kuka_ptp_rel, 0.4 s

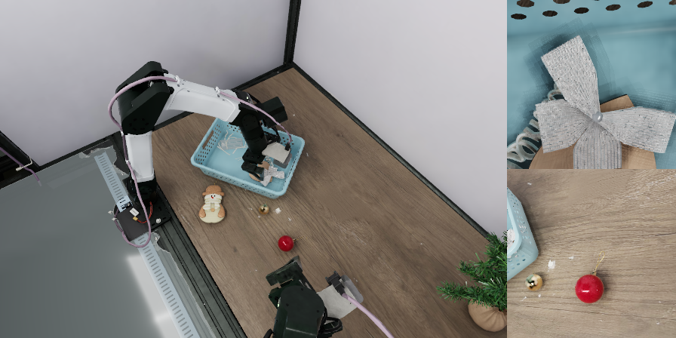R joints 43 38 50 -50 11 43, 189 -173 241, 69 40 -60, 10 -88 -46, 94. L joints -14 104 69 -41 15 46, 354 174 55, 16 -30 -94, -88 -48 0, 93. Camera 29 -214 832, 31 44 -84, 82 -57 0

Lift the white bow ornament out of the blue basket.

L: PTP_REL {A1 -0.31, A2 1.71, A3 -0.67, A4 2.24, A5 0.10, A6 0.16}
L: GRIP(94.0)
